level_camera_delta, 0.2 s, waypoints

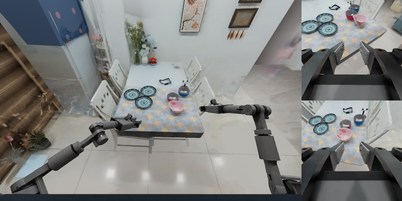R 360 613 561, -15 71 69, 99 6 15, 37. L -96 674 502, 49 64 59, 79 -6 -60, 38. Base. Camera 892, 0 69 72, 100 1 0

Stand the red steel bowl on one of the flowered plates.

R500500500500500500502 L556490492500512498502 B500500500
